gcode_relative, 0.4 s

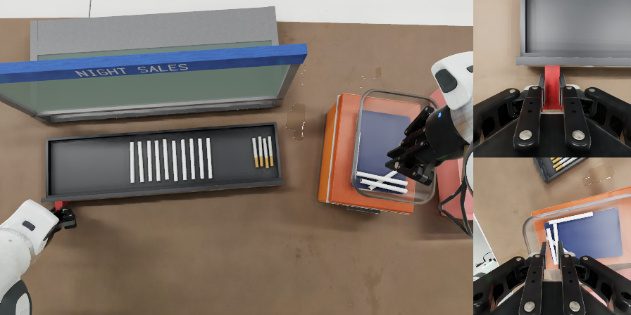R 535 -265 273, -17 20 -96, 90 -36 -23, 18. L 449 401 44, 34 3 -94, 9 -100 0, 18. Camera 446 18 877, 15 -2 -99, 0 -100 2

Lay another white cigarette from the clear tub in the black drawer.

T1 G91 G1 X-3.6 Y-19.9 Z-4.3 A0.8 B0.1 C3.0 S18.5
T2 G91 G1 X0.0 Y0.0 Z0.0 A0.0 B0.0 C0.0 S0.0
